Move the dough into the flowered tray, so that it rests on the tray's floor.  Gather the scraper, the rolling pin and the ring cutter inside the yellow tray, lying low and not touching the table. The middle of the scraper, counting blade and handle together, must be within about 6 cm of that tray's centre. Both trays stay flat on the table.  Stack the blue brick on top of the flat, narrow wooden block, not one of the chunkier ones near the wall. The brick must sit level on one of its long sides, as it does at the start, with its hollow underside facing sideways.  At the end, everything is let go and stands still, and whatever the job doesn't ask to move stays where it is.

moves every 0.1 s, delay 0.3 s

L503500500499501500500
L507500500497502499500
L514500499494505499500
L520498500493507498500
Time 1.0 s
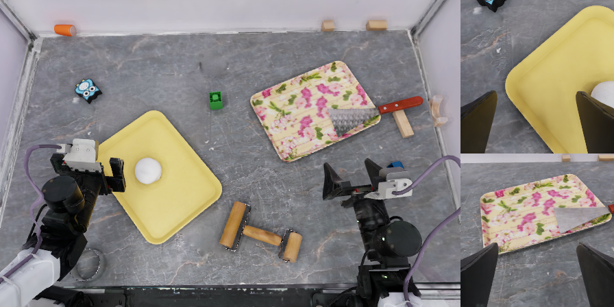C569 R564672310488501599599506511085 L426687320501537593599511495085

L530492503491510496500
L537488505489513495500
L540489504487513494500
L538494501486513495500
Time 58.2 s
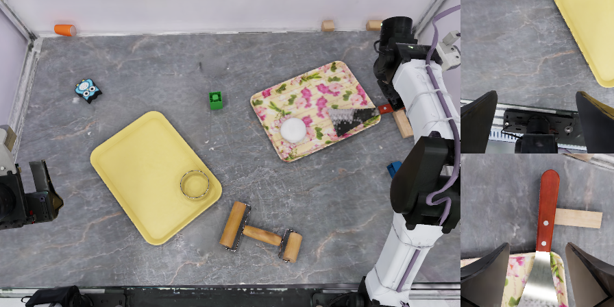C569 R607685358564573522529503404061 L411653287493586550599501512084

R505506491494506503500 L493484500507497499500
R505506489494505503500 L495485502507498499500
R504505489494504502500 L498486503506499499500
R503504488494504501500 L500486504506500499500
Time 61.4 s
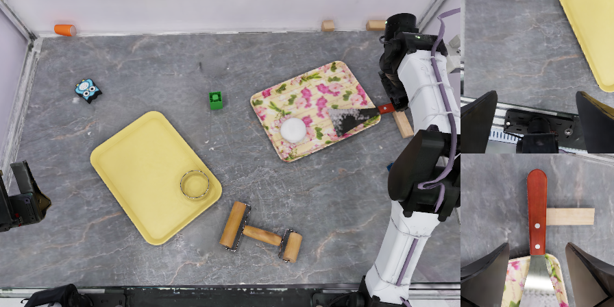C569 R609687356562578512520498402061 L407650286491584554598499517084

L501495502
L500494502
L501495502
L501496502
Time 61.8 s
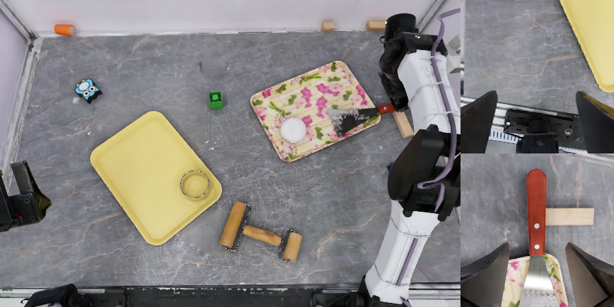C569 R609687356562578511520498402061 L407650286491584554598499517084

L501496502
L500496502
R499506499 L500496502
R497511499 L500497502
R495519499500501499500 L501497502
R493526499 L500497502
R495521501 L500497502
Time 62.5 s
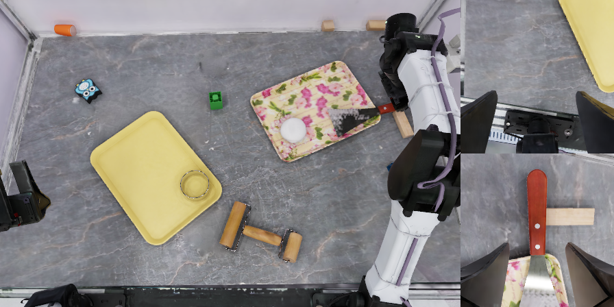C569 R609687356562578511520498402061 L408649286491583555598499517084

R497520502 L500497502
R497517504 L500497502
R497517503 L500497502
R497516503 L500497502
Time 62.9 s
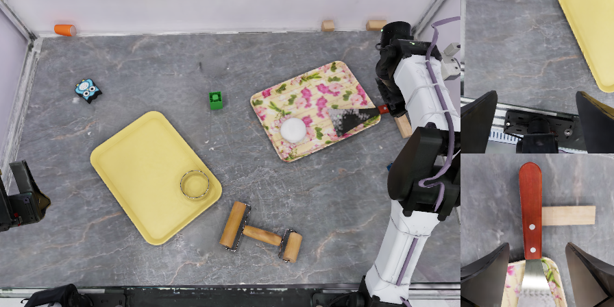C569 R609693355562578509519497402061 L408649286491583555598499517084

R497515503 L500497502
R497515502 L500497501
R497512502 L500498501
R497512501 L500498501
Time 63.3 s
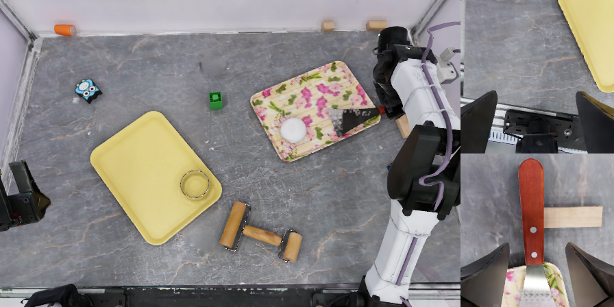C569 R609696355562578510518498402061 L408649286491583555598499517084

R497512502
R497511501
R497510501
R497508500
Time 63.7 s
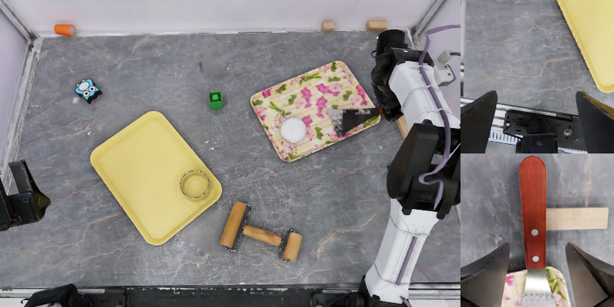C569 R609699356562578510518498402061 L408649286492583555598499517084

R497507500
R496506499
R496506499
R496506499
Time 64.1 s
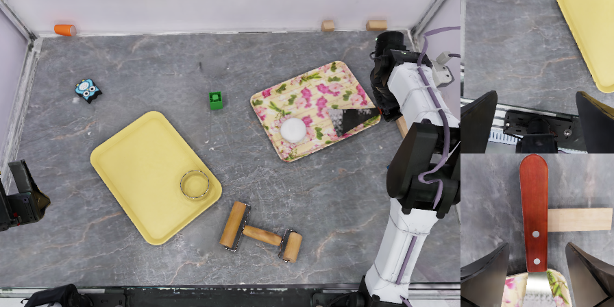C569 R609700356562578510518499402061 L408648286491583555599499517084

R497505500
R497505500
R497504500
R497503500
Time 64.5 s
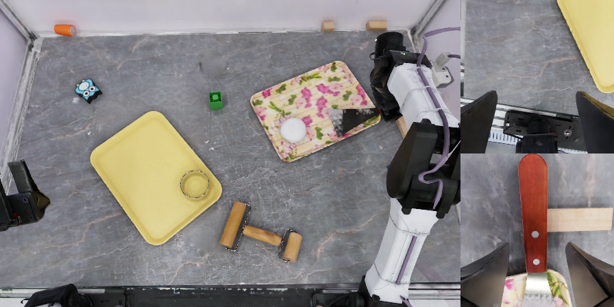C569 R609701356562578510518498402061 L408648286491583556599499517084

R496503500
R496502500
R496502500
R497502500
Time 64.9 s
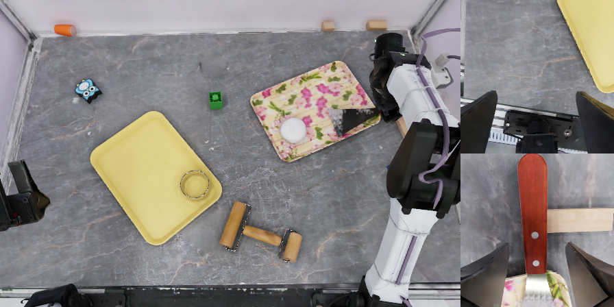C569 R609701356562578510518498402061 L408648286491583556599499517084

R496502500
R496502500
R496502500
R496502500
R496502500
R496502500
R496502500
R496502500
R497501501
R498500501
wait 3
R501500500500501500460
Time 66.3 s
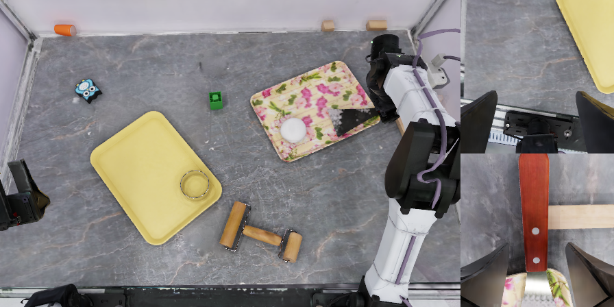C569 R608702356563577510519498402061 L408648286491583556599499517084

R501500500500500500460
R501500500500500500460
R501500500500500500477
R500500500500500500478
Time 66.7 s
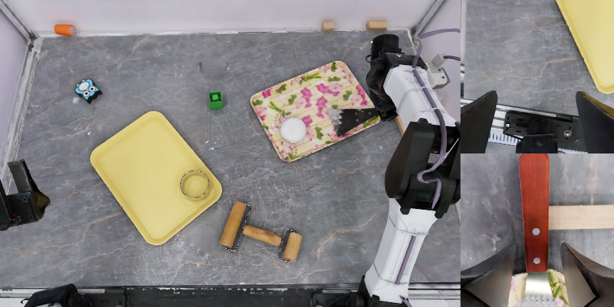C569 R608702356563577511519498402036 L408648286491583556599499517084

R500500500500500500478
hold
hold
hold
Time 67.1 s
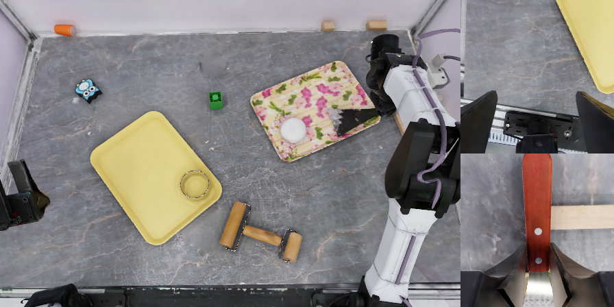C569 R608702356563577511519498402023 L408648286491583556599499517084

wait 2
R500494500
R500488500
R499475499
R497462499
R487451498500497500490
R478445496501493500490
R465451490500488500490
R458454487501484501490
R461461486501483501490
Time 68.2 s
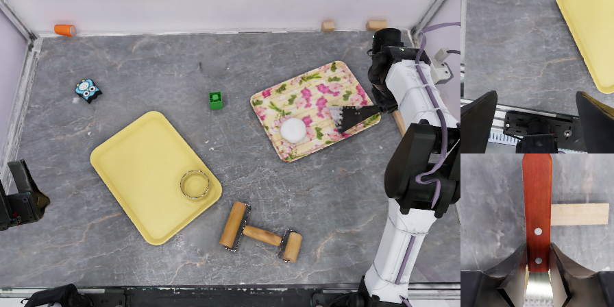C569 R606697356563577510520497402023 L408648286491583556599499517084

R460472487501481501490
R459480491502480502490
R458485494503480503490
R454484496504479503490
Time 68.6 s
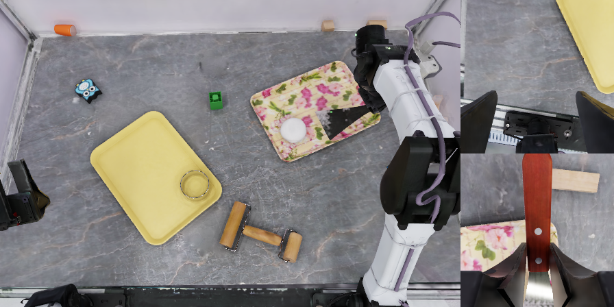C569 R594688352561577517532495405023 L408648286491583556599499517084

R452482498505479504490
R454482498505480504490
R452482498504479505490
R452483497504479505490
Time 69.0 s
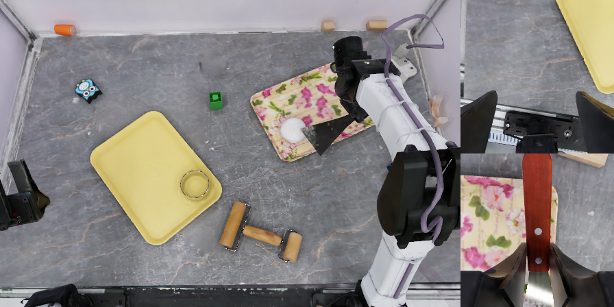C569 R583688347558577525548493412023 L408648286491583556599499517084

R454484496504479505490
R452485495503479504490
R451484496503479505490
R452484497503479505490
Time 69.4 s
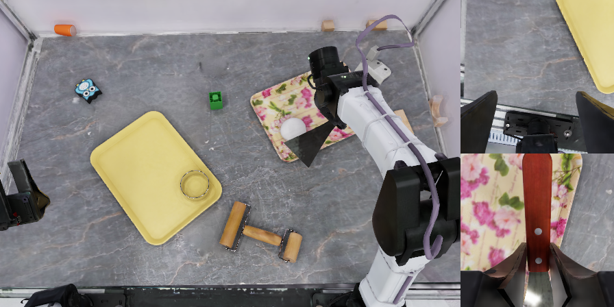C569 R569688345552578535563493423023 L408648286491583556599499517084

R451485495503479505490
R451485493503479505490
R452485494503479505490
R451485493503479505490
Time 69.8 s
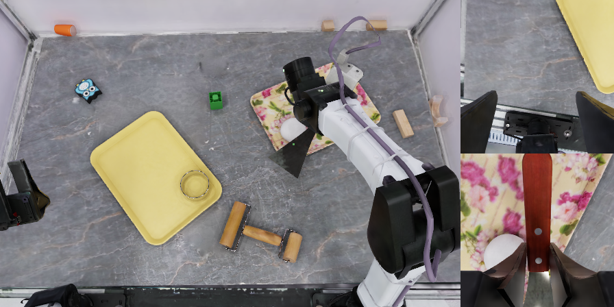C569 R556687342544578544576493435023 L408648286491583556599499517084

R450485493502478505490
R452485493502479505490
R450485493502478505490
R449485493502478505490
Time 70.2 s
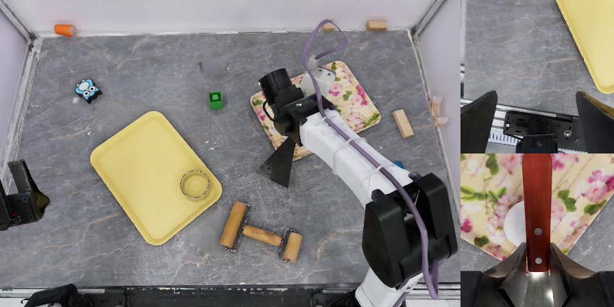C569 R542688339535579550586493450023 L408648286491583556599499517084

R451485493502479506490
R450485492502479506490
R448485492501478506490
R449485493501479505490
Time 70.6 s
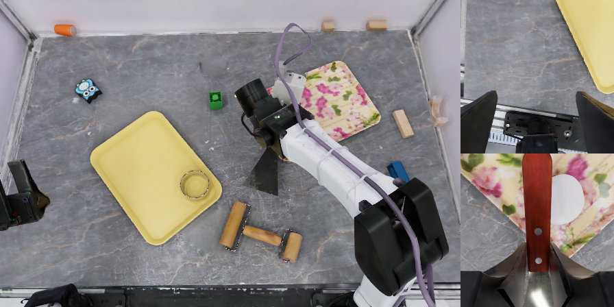C569 R529688335525579555594493467023 L408648286491583556599499517084

R446485494501478505490
R444485496502478506490
R446488497501478506490
R445491495500478505490
